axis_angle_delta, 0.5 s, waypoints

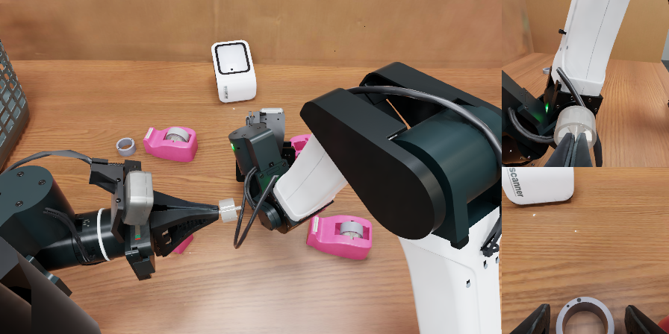R 447 -46 25, 90 1 -44, 1 -100 0, 46. L 198 25 180, 25 -97 -1, -97 -25 2, 3. Camera -22 -31 545, 63 1 -78, 2 -100 0

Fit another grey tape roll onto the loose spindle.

right position: 2.3 -2.0 6.0; rotation: -0.11 0.22 0.97 5.0; gripper: 4.6
left position: 0.1 0.1 0.1; rotation: 0.77 -0.25 0.59 0.2; gripper: 0.0
